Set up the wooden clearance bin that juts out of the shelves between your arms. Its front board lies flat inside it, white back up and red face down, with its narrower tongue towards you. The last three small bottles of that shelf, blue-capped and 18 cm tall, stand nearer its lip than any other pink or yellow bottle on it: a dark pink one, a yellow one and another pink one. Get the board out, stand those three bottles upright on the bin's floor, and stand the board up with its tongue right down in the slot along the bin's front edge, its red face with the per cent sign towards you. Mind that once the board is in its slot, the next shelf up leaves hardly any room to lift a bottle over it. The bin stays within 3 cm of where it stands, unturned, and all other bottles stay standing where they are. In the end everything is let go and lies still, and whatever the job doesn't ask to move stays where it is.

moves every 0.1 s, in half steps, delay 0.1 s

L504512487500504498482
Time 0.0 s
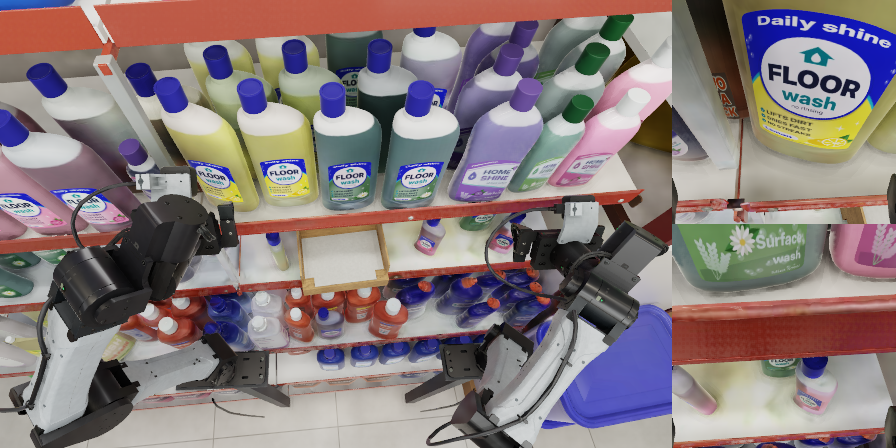C562 R596666333498553585600499503098 L444638330499555584600498503098

L511524473501510494482
L515538460504514490491
L514544456506516487500
L522548465511516486500
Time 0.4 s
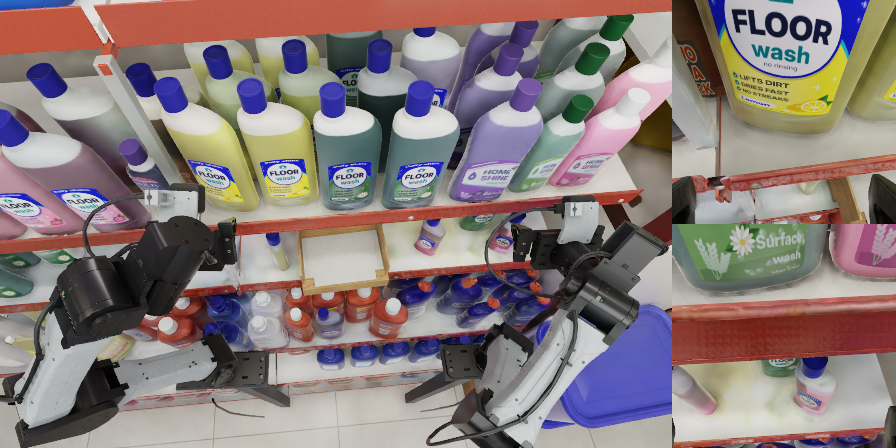C562 R596666333498553585600499503098 L449646323511556582599496489081

L530548477515514484500
L526536488515508486500
L534528492519506485500
L544528493523510486500
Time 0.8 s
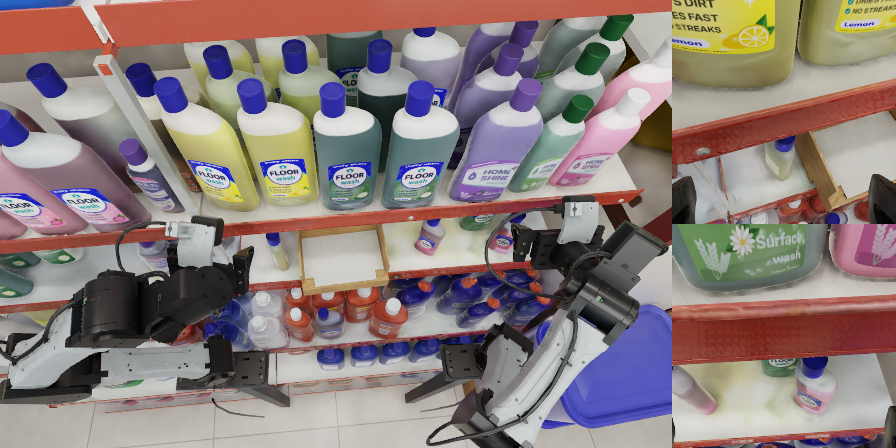C562 R596666333498553585600499503098 L455655318525552581597493475081

L546526494525510486500
L542526489526510490500
L545526483528512493500
L547524484526510490500
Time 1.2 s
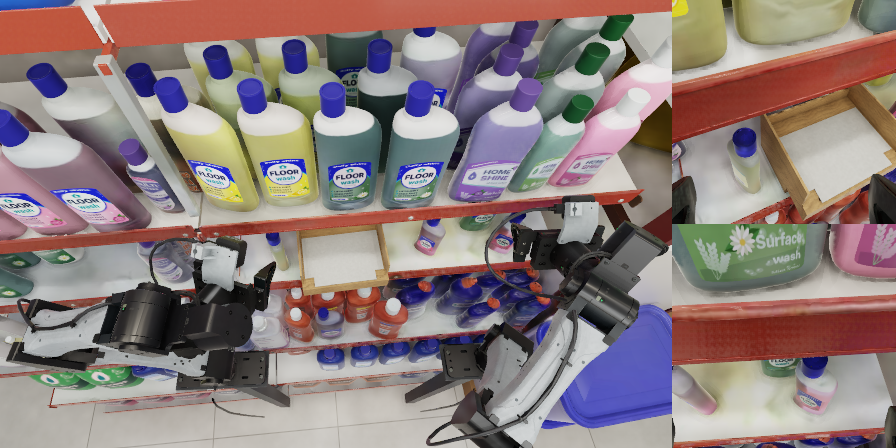C562 R596666333498553585600499503098 L466664315537543582592492462081

L546524481528510491500
L544524477528510493500
L538520478527510495500
L532514479525508494500
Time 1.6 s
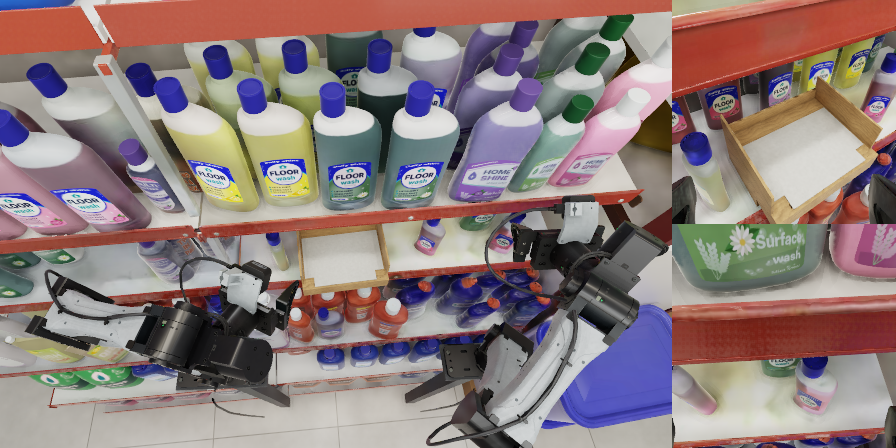C562 R596666333498553585600499503098 L475670310547533582588493453081

L526512480523506496500
L521508481521506497500
L521506485519504497500
L512500492514500498500
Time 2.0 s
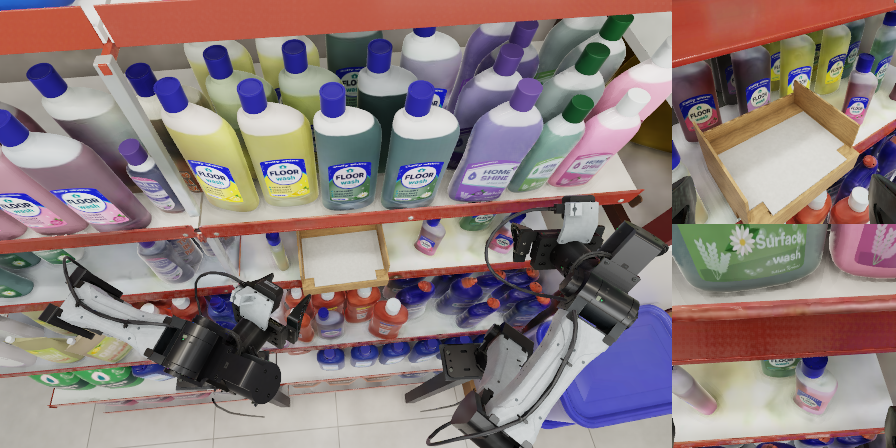C562 R596666333498553585600499503098 L480674306552526581585494448081

L507498493514500502500
L510498491514500500500
L510500491513502498500
L510502491511502498500
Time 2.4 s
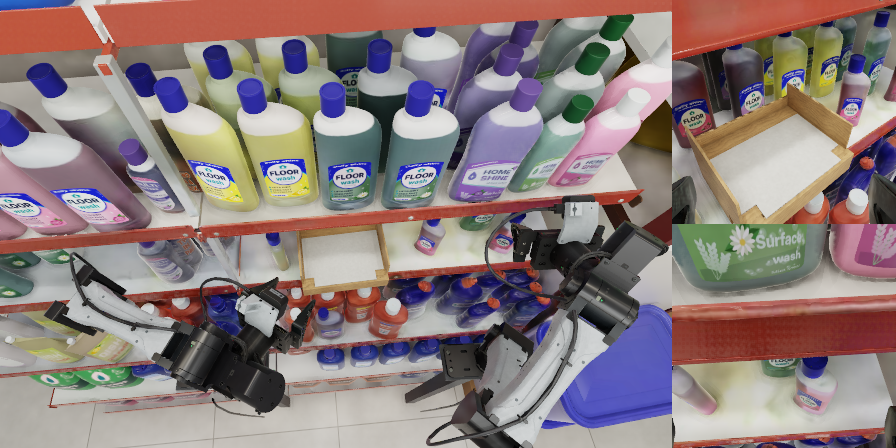C562 R596666333498553585600499503098 L481675305553524581584497446081

L510500491512502500500
L510500491512502500500
L505498493512500502500
L503496496512500502500
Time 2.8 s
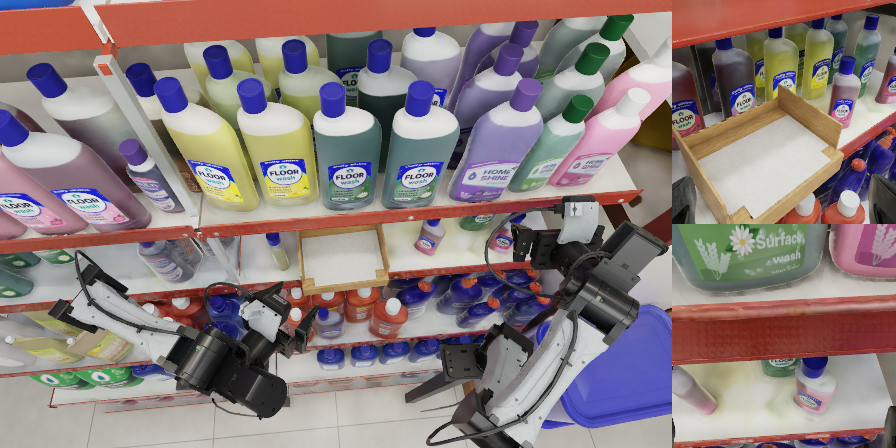C562 R596666333498553585600499503098 L483677303555522581583498444081

L502492498508498499500
L500490500507498497500
L498490502506498499500
L498490502506498499500
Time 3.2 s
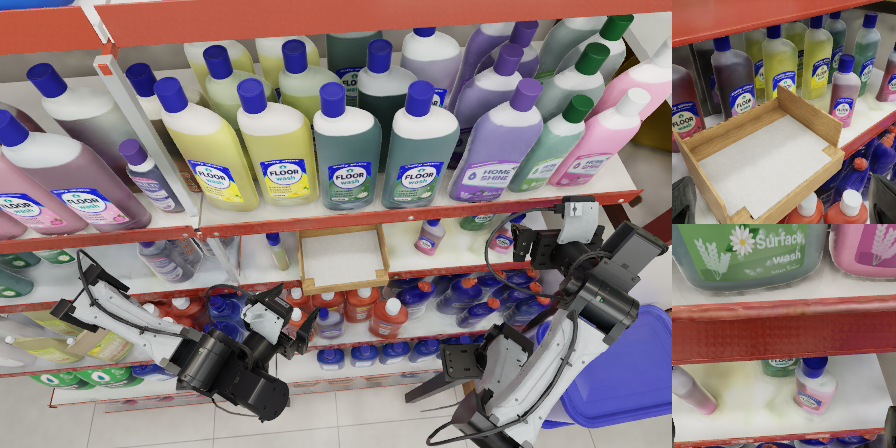C562 R596666333498553585600499503098 L483677303555521581583499444081

L500490500
L500494500
L500494500
L500494500
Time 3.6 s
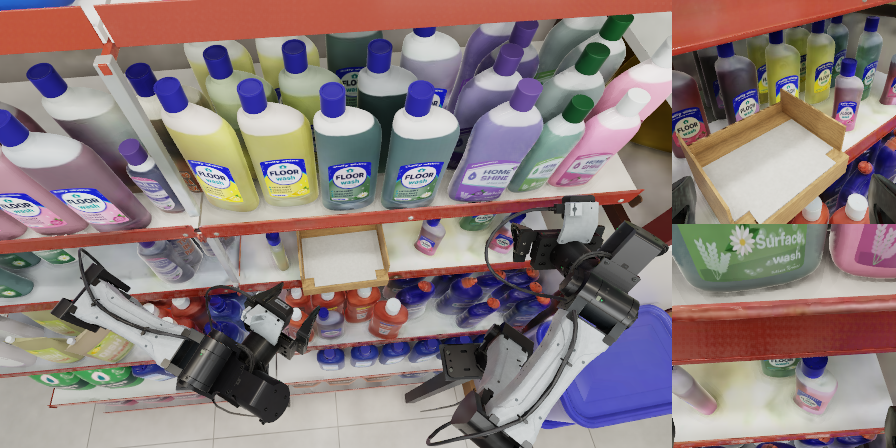C562 R596666333498553585600499503098 L483676303554519582583500445081

L500496500
hold
hold
hold
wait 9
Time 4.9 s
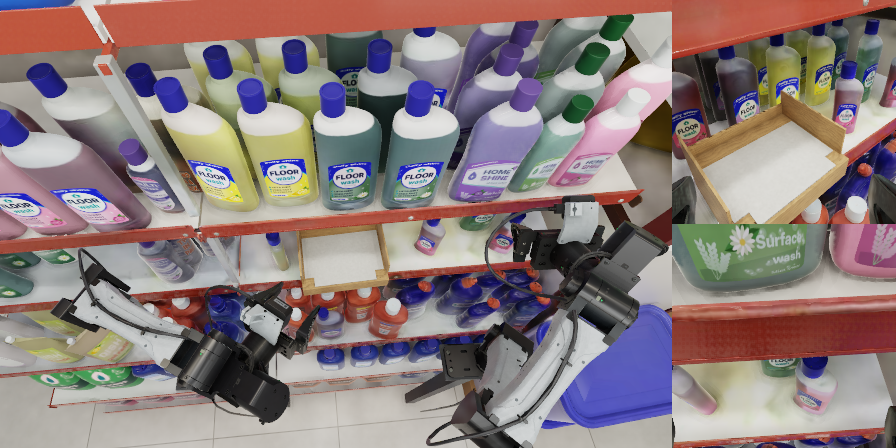C562 R596666333498553585600499503098 L483676303554519582584500445081

R487514504504500501500 L506510501503500509500
R474528508508500499500 L510520500507500517500
R462544510512500502466 L516536501511500530500
R462552510513506504467 L520554503515498543500
R467560515513512508483 L521566506518498552500
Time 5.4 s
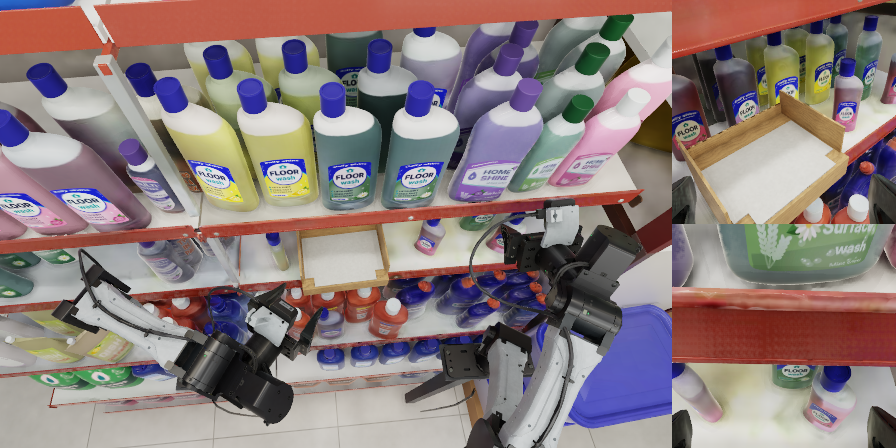C562 R588672335491546588599495513066 L485677303552520583584507446081

R475560518515518509500 L523576506519498556500
R480560523517524509500 L521580508521500558500
R483558526519528509500 L517580509521500558500
R505538519513530508500 L507564509514500547500
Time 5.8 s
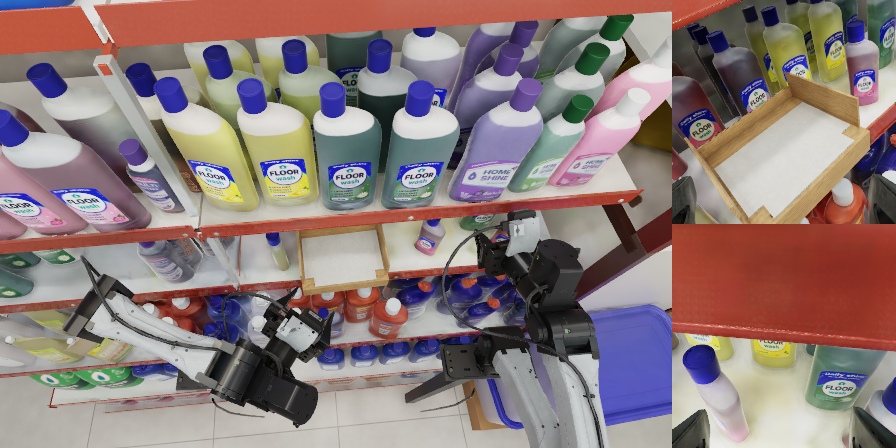C562 R576682340484537592598495519065 L490687303546524586579533449081

R505534517513532508500 L504558511513500543500
R488530520521528508500 L506560511513498543500
R481534515519522505500 L506560511513498543500
R484540511517526505500 L506562511513500543500
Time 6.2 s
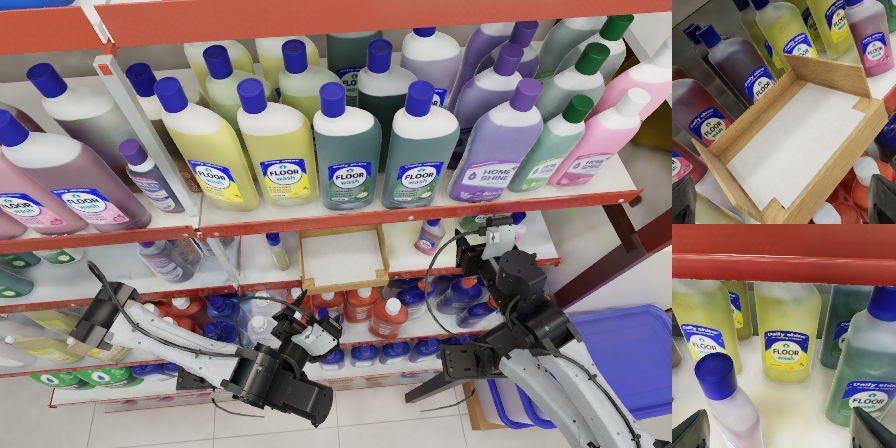C562 R570689343488529595599497514065 L493693304540527588572550452081

R478540510519526505500 L506560513513500543500
R481542507514524502500 L500558514515500543500
R487546502510524500500 L502566514516500549500
R484536501514524502500 L505570517518498552500
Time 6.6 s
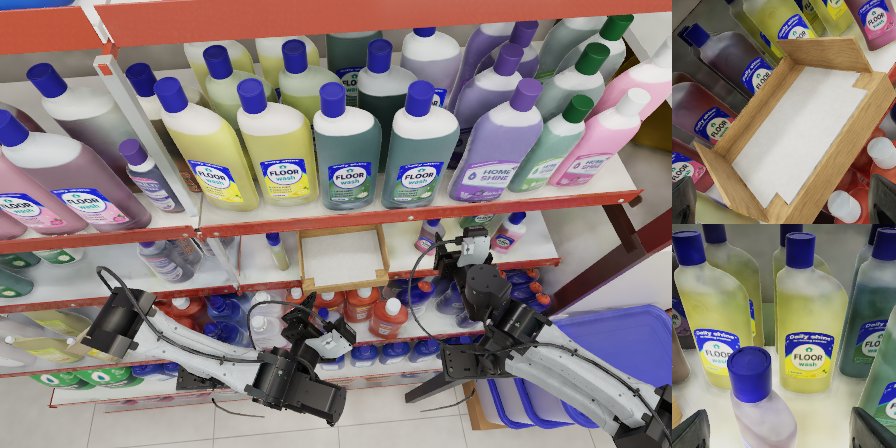C562 R562696344492519598600498509065 L495698304536527589564563455081

R484534499512520502500 L507576519519498556500
R490536498509518497500 L507574519519498558500
R500526500506516499500 L507570519519500558500
R500520502504512499500 L509568520519500556500
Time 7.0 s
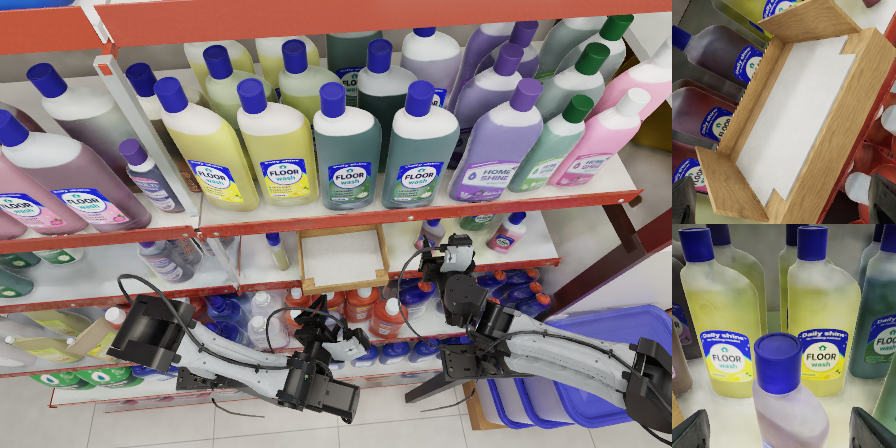C562 R557701345496513599600499504065 L498709306528528592545581462081

R504512501502510498500 L511564520519500554500
R504504499502506498500 L512562522521498556500
R507500497 L514556523520498552500
R507496497 L516548523519498544500
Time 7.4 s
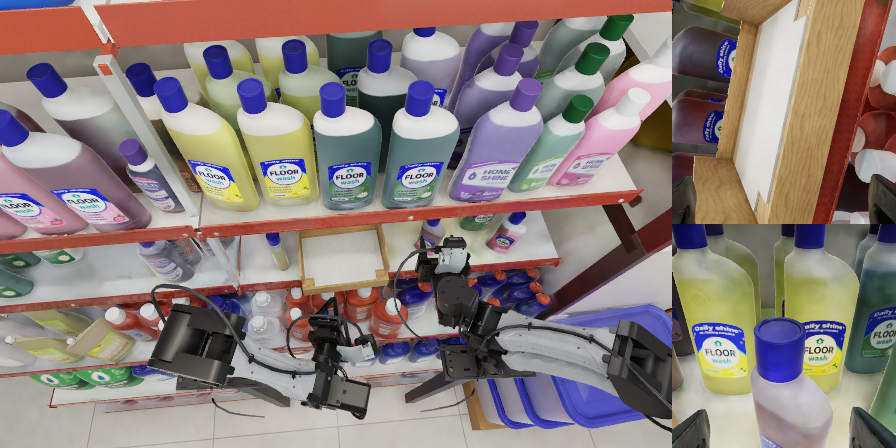C562 R557703345499512599600497501065 L501720309520527594521593469081

R505496497 L509530520515500533500
R505496497 L505526519513500529500
R502498498 L503522517512500526500
L501526518512498526500
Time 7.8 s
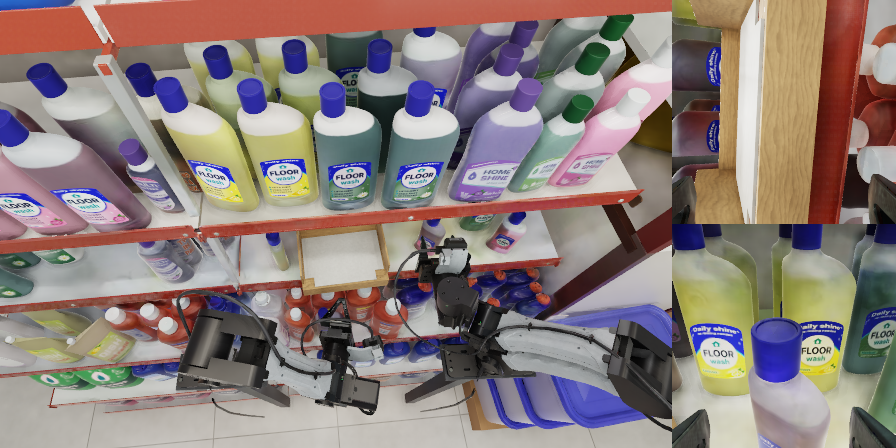C562 R557703345500512599600497500065 L503725310518524595508596474081

L499522516511498520500
L499518516508498515500
L499516516508498514500
L499516516508498514500
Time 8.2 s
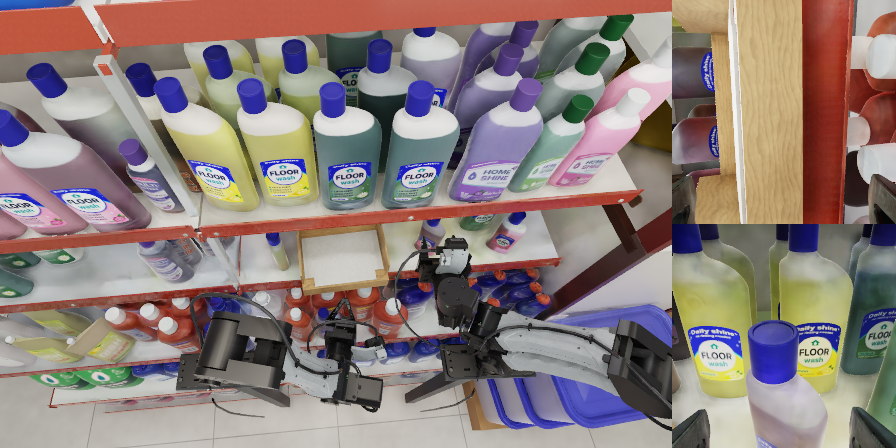C562 R558702345501511599600498500065 L504728312516523596502597476081

L497520518508498515500
L495518515506498515500
L491514515506498513500
L490510510506498511500
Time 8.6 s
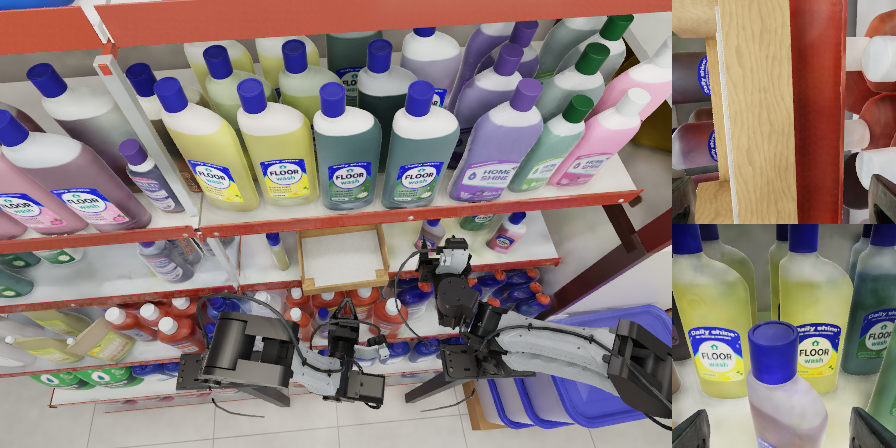C562 R558702345501511599600498500065 L505730313515522596499597477081

L490508510505498509500
L488508510505496509500
L488506510505496507500
L490506510503496505500
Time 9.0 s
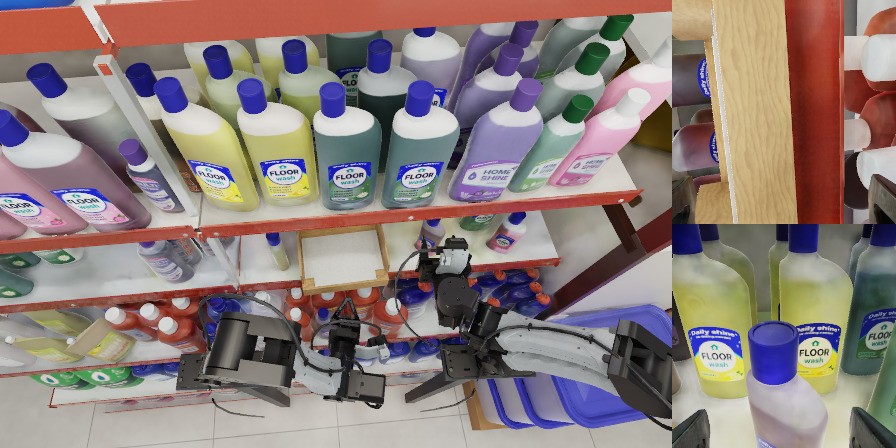C562 R558702345501511599600498500065 L505730313515522596496598478081

L493504507
L493502505
L496502501
hold
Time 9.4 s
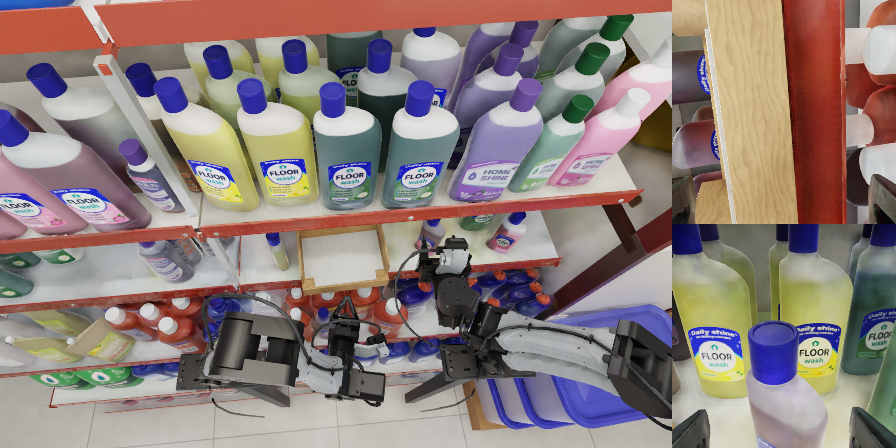C562 R558702345501511599600498500065 L505730314513521597496598479081

hold
hold
hold
hold
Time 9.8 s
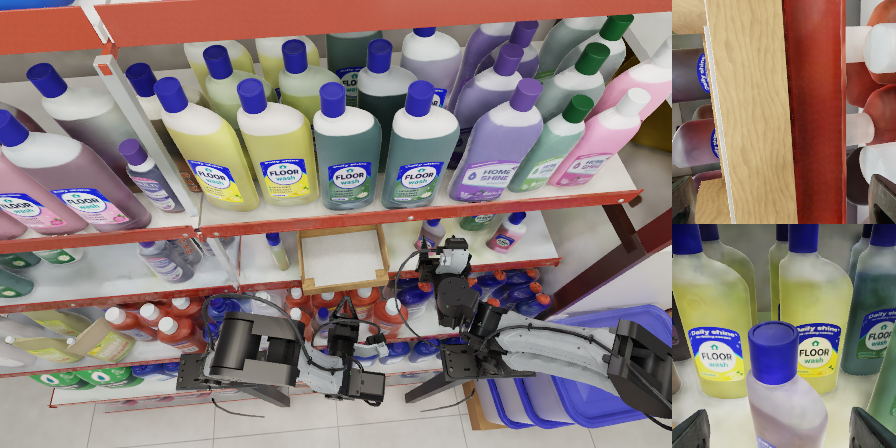C562 R558702345501511599600498500065 L504731314513521597496598479081

L497496516
L497492532
L483494554502502511500
L477492565503504521500
L474498567502506535500
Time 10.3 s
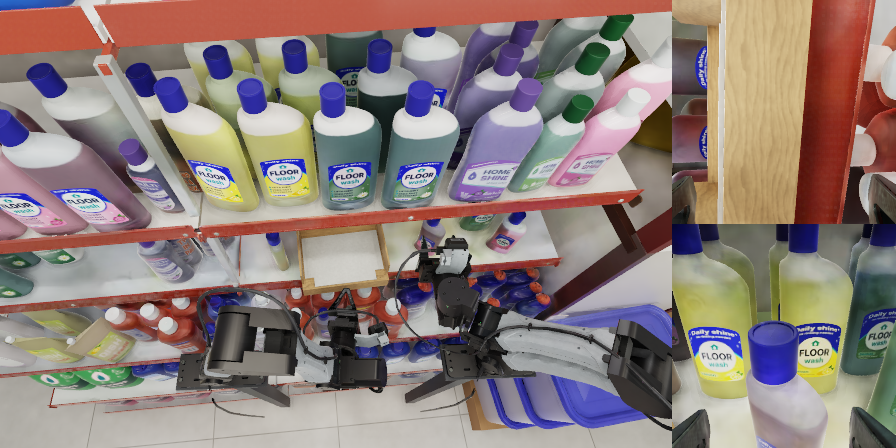C562 R558702345501511599600498500065 L505730322513518597514597480081

L477506563499510540500
L485512552498512538500
L489520541496514536500
L494530525495516532500
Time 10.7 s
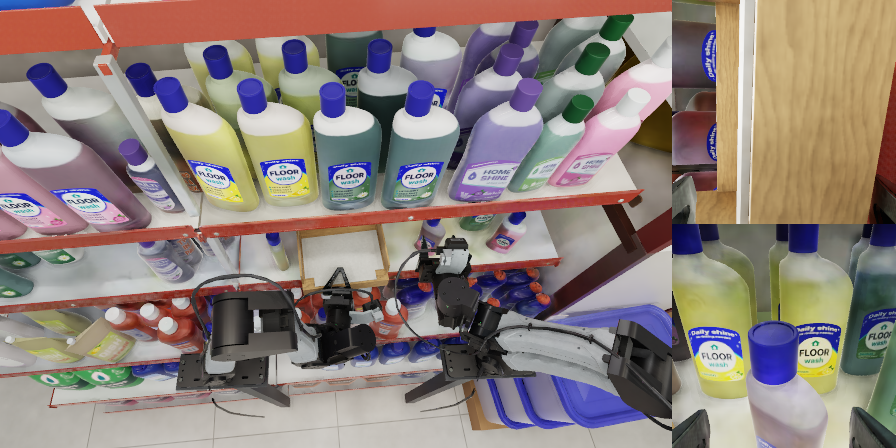C562 R558702345500511599600498500065 L502728333509518598508598482081

L497534516496514526500
L501536504495514519500
L500536498495512515500
L501532496496510511500
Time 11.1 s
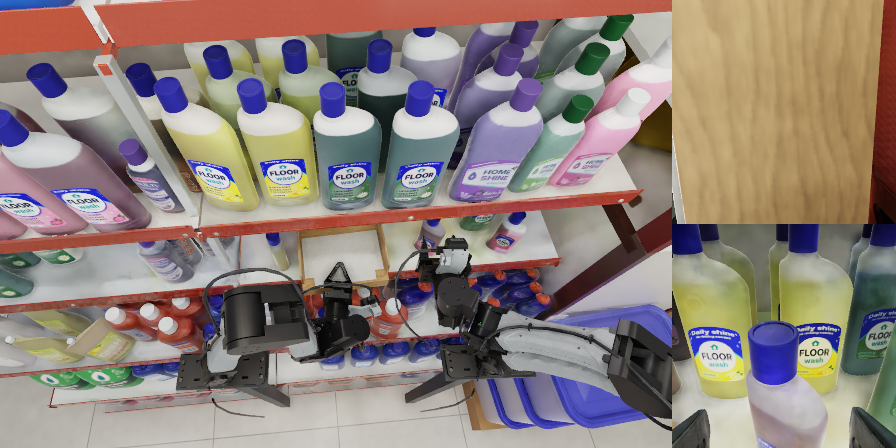C562 R558702345500511599600498500065 L502732336511519598500598481081

L499530496496508510500
L499524496497508508500
L499520496494508509500
L500520490494508511500
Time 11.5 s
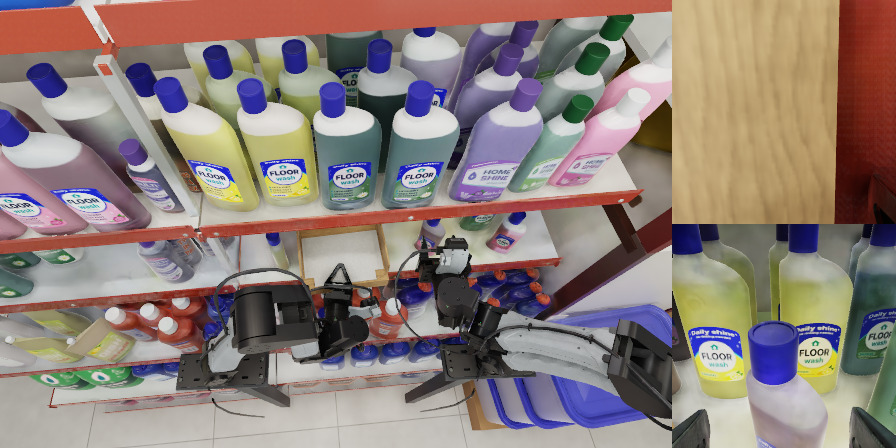C562 R558702345500511599600498500065 L502733336511518598501598482081

L501520484494508509500
L504518476495510507500
L505518470493510505500
L509518461493510505500
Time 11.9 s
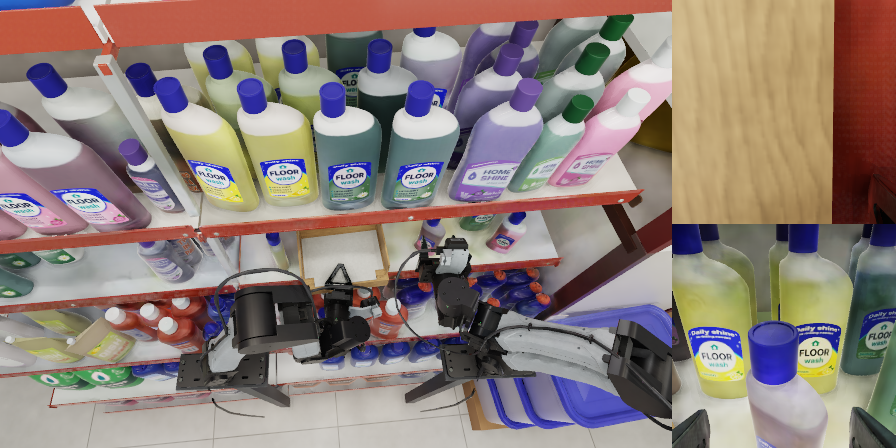C562 R558702345500511599600498500065 L501733335508517598498599483081

L514516454491510503500
L521516451492512499500
L525516449491514494500
L526516454489516492500
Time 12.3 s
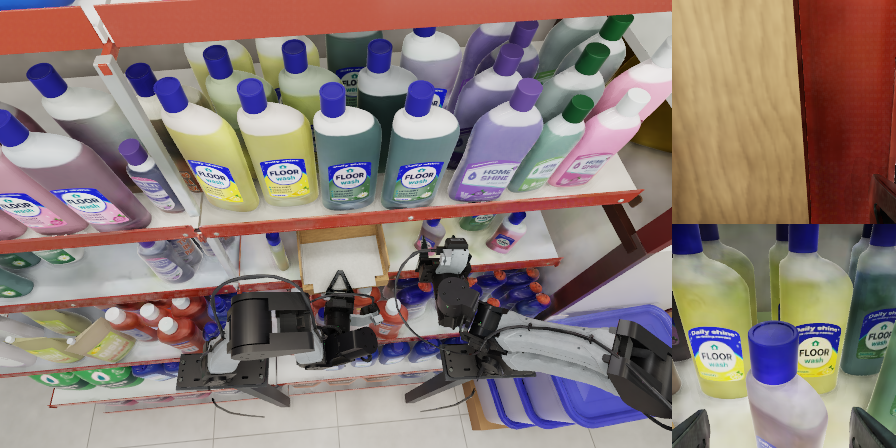C562 R558702345500511599600498500065 L501733330505515599494599485081

L528516454487516492500
L527518460487516492500
L529516462486514489500
L525502470490514490500
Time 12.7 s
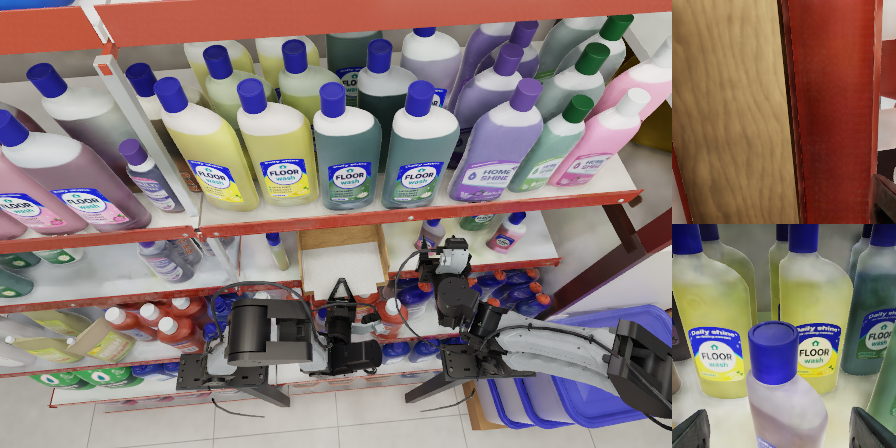C562 R558702345500511599600498500065 L502733326506514599493599486081

L523486471494514489500
L520470477499514492500
L513454484505512495500
L502448490510508502485
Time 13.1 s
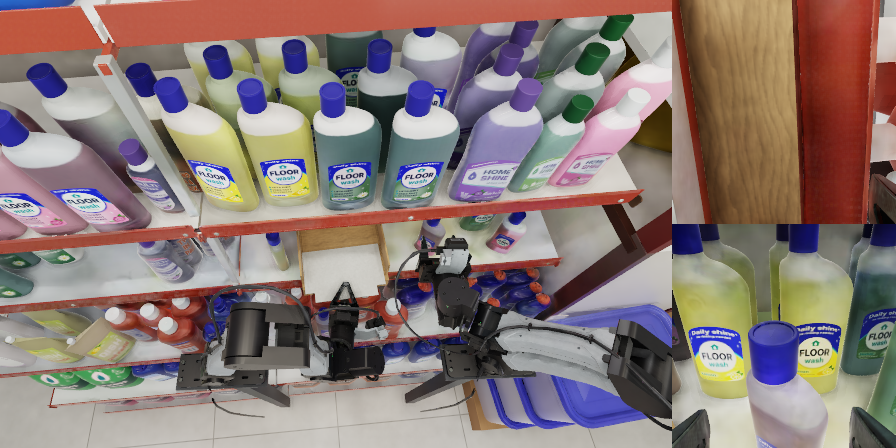C562 R557702345500511599600498500065 L505730324511513598502599486081

L493450493512506510485
L490462496512504514473
L490472498509504518479
L492484499505504521468
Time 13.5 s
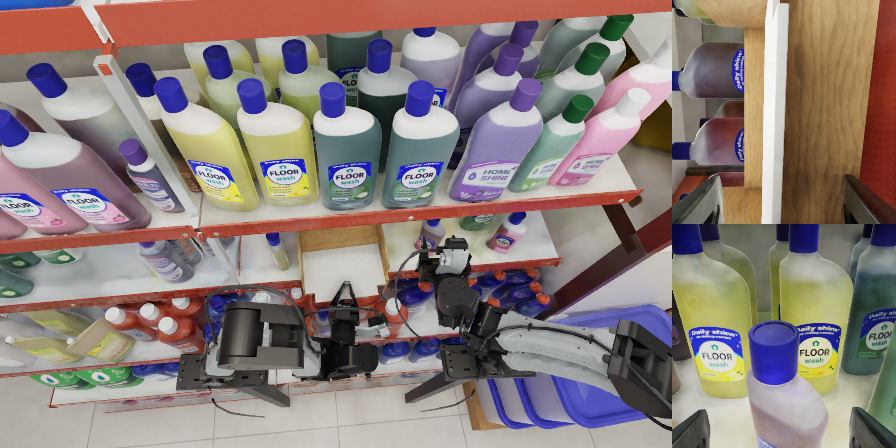C562 R557702345500511599600498500065 L506724324512507599506599492046

L492494497503504521477
L494496497502504513490
L497492495501504504500
L495496495501504506500
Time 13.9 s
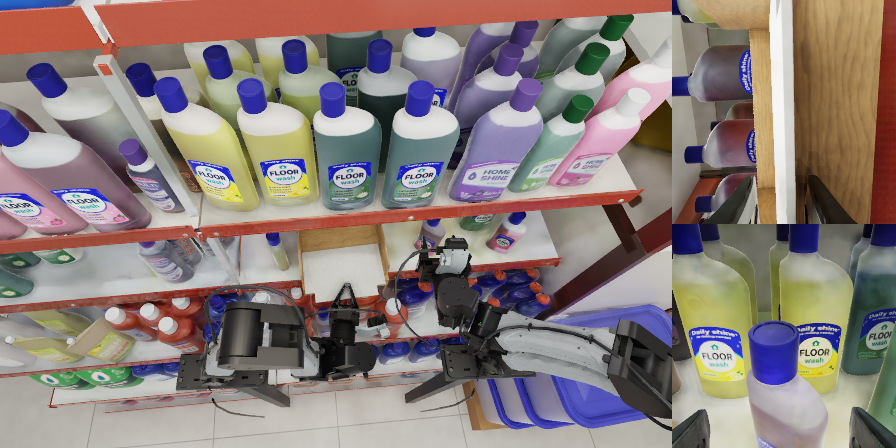C562 R557702345500511599600498500065 L506723324512506599501600493024

L492500497499504506500
L496498497500504502476
L503494496498504498476
L505494497498504498493
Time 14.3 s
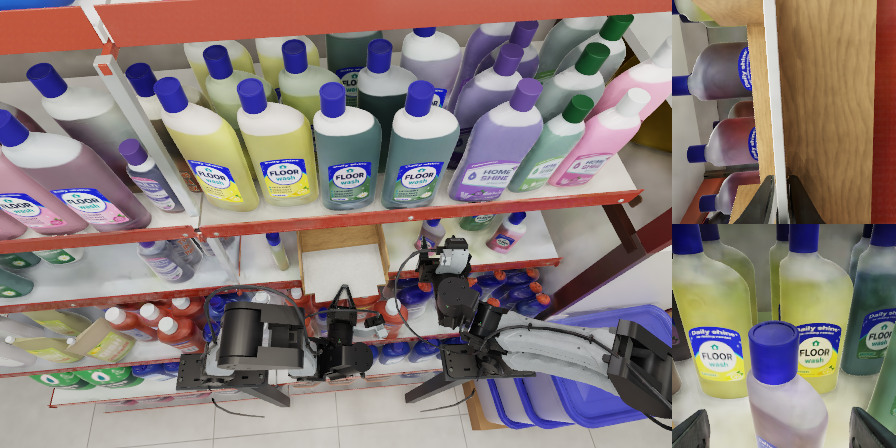C562 R557702345500511599600498500065 L504722324512506599500600494003

L505502497
L505506497
L505506497
L504506499
L502506498
L502506498
L502506498
L502504498
L502504498
L502504498
L502504498
L502504498
L502504498
L502504498
L502504498
L502504498
R497498518 L505496495
R494496534 L505488493
